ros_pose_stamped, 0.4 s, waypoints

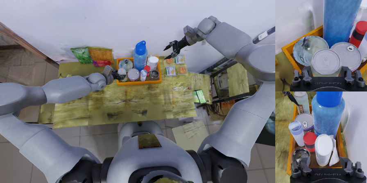R 613 -205 233, 5 57 -82, 100 -8 0, 69. L 538 118 132, 50 -42 -76, -64 -77 0, 64. Camera 160 34 957, 25 -3 -97, -8 -100 1
right_pose: {position: {x: 0.6129, y: -0.2048, z: 0.2333}, orientation: {x: -0.699, y: -0.648, z: -0.223, w: 0.204}}
right_gripper: {position: 0.0694}
left_pose: {position: {x: 0.5379, y: 0.1185, z: 0.1324}, orientation: {x: 0.882, y: -0.320, z: 0.326, w: 0.119}}
left_gripper: {position: 0.0635}

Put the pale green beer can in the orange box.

right_pose: {position: {x: 0.6129, y: -0.2045, z: 0.2333}, orientation: {x: -0.699, y: -0.648, z: -0.222, w: 0.204}}
right_gripper: {position: 0.0692}
left_pose: {position: {x: 0.5369, y: 0.1200, z: 0.1278}, orientation: {x: 0.882, y: -0.321, z: 0.324, w: 0.117}}
left_gripper: {position: 0.0572}
